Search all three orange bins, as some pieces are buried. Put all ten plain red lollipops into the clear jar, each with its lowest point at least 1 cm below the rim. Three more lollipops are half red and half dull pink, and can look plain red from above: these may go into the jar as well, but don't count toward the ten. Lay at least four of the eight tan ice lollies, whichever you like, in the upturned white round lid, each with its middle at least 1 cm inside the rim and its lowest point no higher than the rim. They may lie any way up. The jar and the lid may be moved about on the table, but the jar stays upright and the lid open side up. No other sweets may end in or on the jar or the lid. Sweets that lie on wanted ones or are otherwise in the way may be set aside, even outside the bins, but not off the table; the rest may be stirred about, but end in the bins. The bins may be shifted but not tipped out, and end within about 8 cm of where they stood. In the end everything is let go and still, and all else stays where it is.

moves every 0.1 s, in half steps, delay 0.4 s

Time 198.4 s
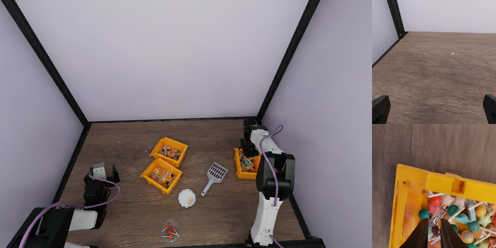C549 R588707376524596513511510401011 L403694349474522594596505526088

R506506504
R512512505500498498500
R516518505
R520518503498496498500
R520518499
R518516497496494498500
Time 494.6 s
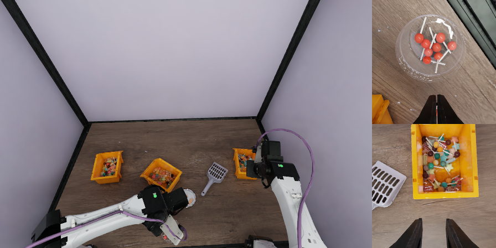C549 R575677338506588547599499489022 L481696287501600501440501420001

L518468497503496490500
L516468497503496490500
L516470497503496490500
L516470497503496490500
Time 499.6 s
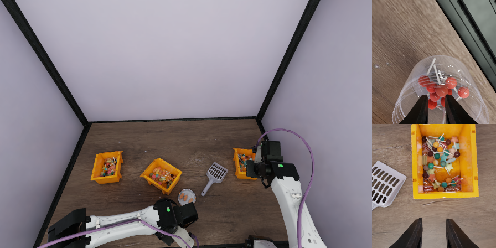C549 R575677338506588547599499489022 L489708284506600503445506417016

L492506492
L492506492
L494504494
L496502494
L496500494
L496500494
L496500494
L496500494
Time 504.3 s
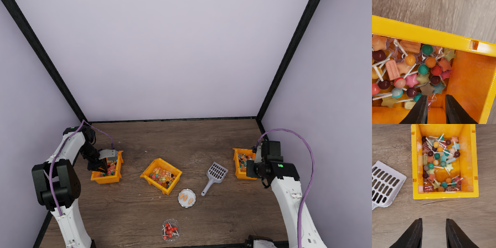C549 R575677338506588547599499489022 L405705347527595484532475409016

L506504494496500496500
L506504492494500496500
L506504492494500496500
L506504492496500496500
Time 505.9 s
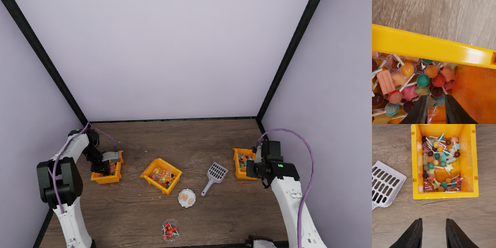C549 R575677338506588547599499489022 L406708348528594482532473409016

L502496496
L502496496
L502496496
L500498496
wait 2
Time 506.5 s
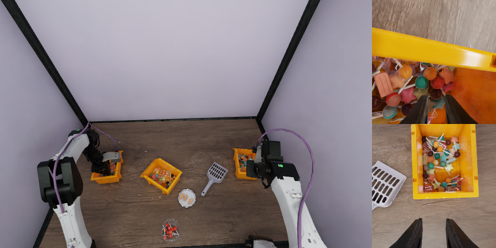C549 R575677338506588547599499489022 L406708347529594482532473409016

hold
L502504498500506502495
L502508496498512504495
L504514494498518506495
L502520492498524508500
L496518492498520508500
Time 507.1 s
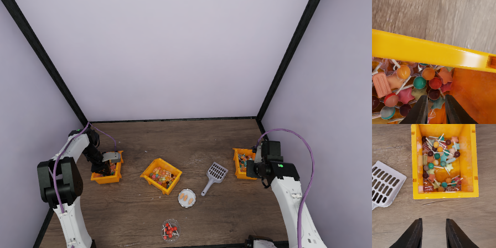C549 R575677338506588547599499489022 L406708347529594482532472409015

L492516492498516508500
L488514493498510508500
L488512493498508506500
L488512493498506506500
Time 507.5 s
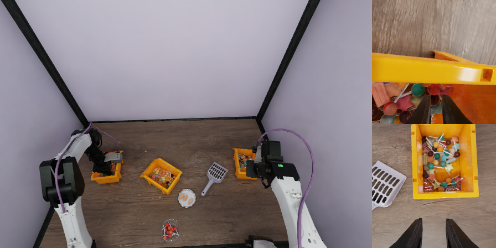C549 R575677338506588547599499489022 L408709347527594480526472408010

L490512495498506506500
L490512495498506506500
L490512495498506506500
L490512495498506506500
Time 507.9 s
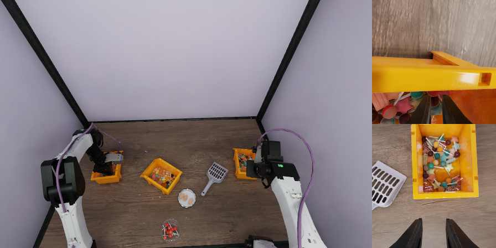C549 R575677338506588547599499489022 L408709347526594479524472407010

L490512495498506506500
L490510495498506506500
L492510496498504504500
L494508498
L496504498
L496504498
L496504500
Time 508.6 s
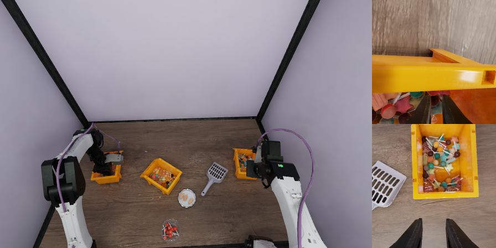C549 R575677338506588547599499489021 L407710346525594478523472407010

L496504500
L496502500
L496502500
L496502500
L496502500
L496502500
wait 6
L500508502502498494500
L500514502505496490500
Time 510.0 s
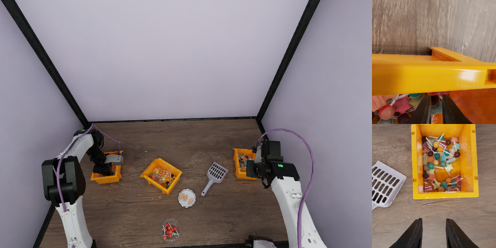C549 R575677338506588547599499489021 L407711346524594477523472407010

L502518502505498490500
L502518506505496490500
L499514510506496492500
L499514510504496494500
L499514510504496494500
L499514510504496496500
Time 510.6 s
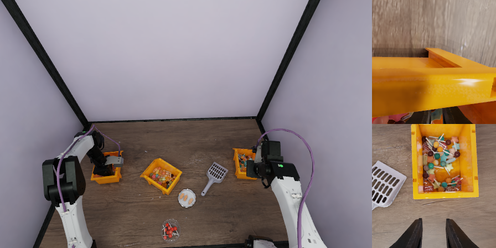C549 R575677338506588547599499489021 L407713345525594476521471407010

L499514510504496496500
L499514510504496496500
L499514510504496496500
L499514510504496496500
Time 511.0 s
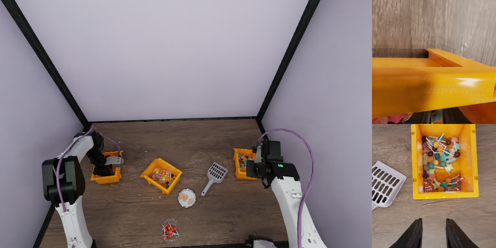C549 R575677338506588547599499489021 L407713345526594476521471407010

L499514510504496496500
L499514510504496496500
L499514510504496496515
L499514510504496496515
L499514512506496496511
L497516518508496496500
L497516518508496496500
L497516518508496496500
L495526518508496498500
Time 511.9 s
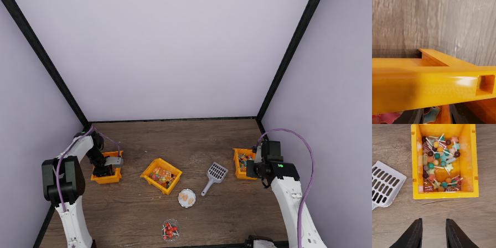C549 R575677338506588547599499489021 L408713343527593474521468408024

L493534520508498500500
L493532520508498500500
L493532518508498500500
L493532518508498500500
L493532518508498500500
L493532518506498500500
L495532518506498500500
L493532518506498500500
L493532518506498500500
L495508520506496498500
L497484520506496496500
L495472522508496496500
L491462526508496498500
L493464520506496496500
L493470512504496496500
L496482504
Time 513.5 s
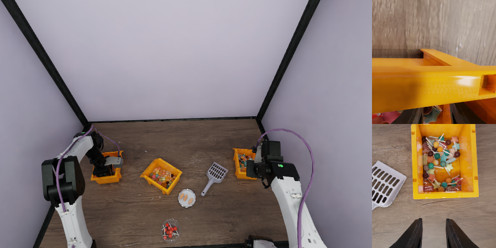C549 R575677338506588547599499489021 L408713344527593475521469407025

L496486502
L496486504
L496486504
L496486504
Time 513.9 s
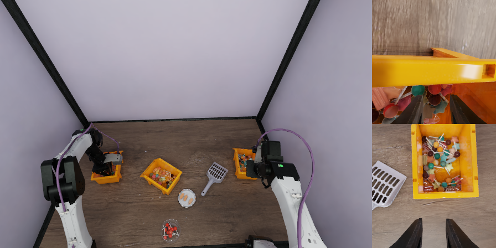C549 R575677338506588547599499489021 L407710347526594478521472406025

L496486504
L496486504
L496486506
L496486504
L498486506
L498486504
L496486506
L496486506
L498486504
L498486506
L496486506
L496488506
L496486506
L498486506
L496486506
L496488506
L496486506
L498486506
L498494504502496496495
L498498502502496496495
L498504500502496496494
L498506500502496496494
L498508502502496496494
L496506506504496496494
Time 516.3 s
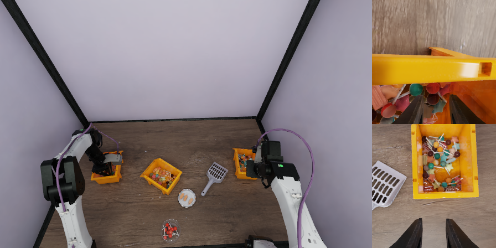C549 R575677338506588547599499489021 L407710346527594478521472406020

L496506506504496496500
L496506504504496496500
L496502504502496496500
L496500506504496496500
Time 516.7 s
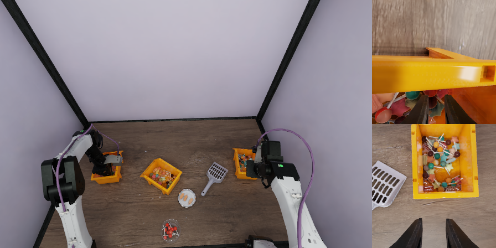C549 R575677338506588547599499489021 L407711345527594477521471407013

L496498506504496496500
L496498506504496496500
L498496506502496496500
L498496506502496496500
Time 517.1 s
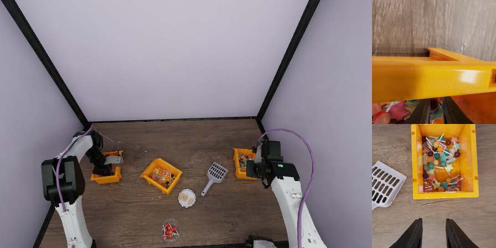C549 R575677338506588547599499489021 L407712345527594477521471407011

L498496506502494496500
L498496506502494496500
L498496506502494496500
L498496506502496496500
L498496506502496496500
L498496506502496496500
L498496506
L500494506
L500494506
L500494506
L502494506
L502494506
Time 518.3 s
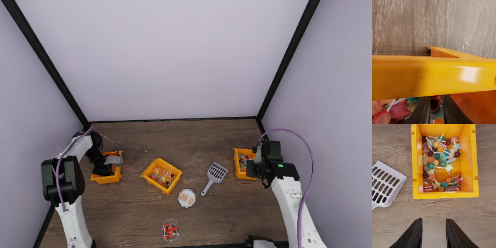C549 R575677338506588547599499489021 L407713345527594477521471407011

L500494506
L500494506
L500494506
L502494506
L500494506
L500494506
L500494506
L500494508
L499494512
L499496510
L499498510
L500498506
L500498506
L500498506
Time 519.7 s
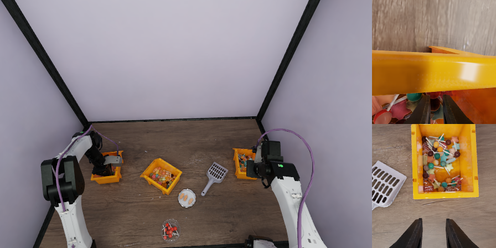C549 R575677338506588547599499489021 L407713346528593477522471407011

L500498506
L500498506
L500498506
L500498506
L500498506
L500498506
L500498506
L500498504
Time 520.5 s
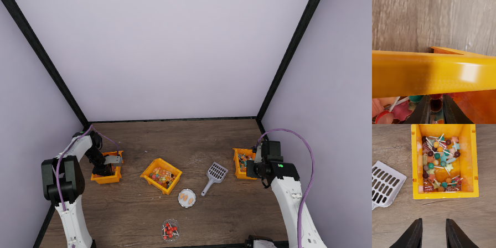C549 R575677338506588547599499489021 L407713346528593478522471407011

L500498504
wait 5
L500500502
L500504500
L500506500500500502507
L500506498500500502507
L500508496500500502505
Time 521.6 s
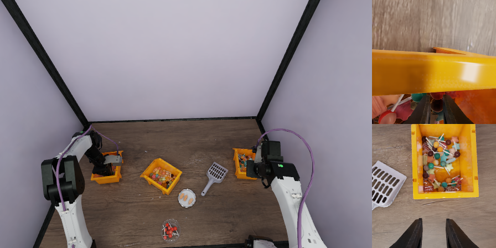C549 R575677338506588547599499489021 L407713347529593479522472407011

L500512498
L500514498
L500516498
L500518498
L500516498
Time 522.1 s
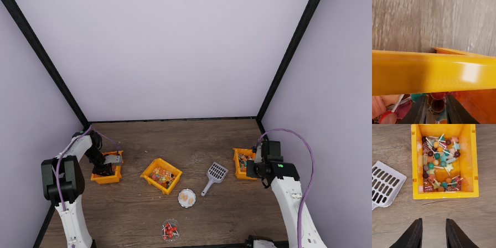C549 R575677338506588547599499489021 L407713347529593479522472407018

L500516498
L500516498
L501514490
L501512486
L503510486
L501510486
